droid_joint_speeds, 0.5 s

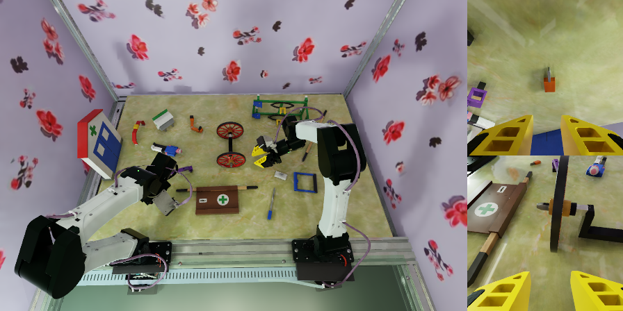R joints 11 123 77 -48 -64 -96, 338 -99 60, -18 88 -44, 98 20 1, 33. L joints -26 68 36 -49 -24 109, 205 284 67, 29 31 -91, -74 67 -1, 23. Camera -106 -5 847, 50 -1 -86, -1 -100 0

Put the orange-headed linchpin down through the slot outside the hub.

[0.00, 0.00, 0.01, -0.02, -0.01, -0.01, 0.64, 0.00, 0.00, 0.00, 0.00, 0.00, 0.00, 0.75]
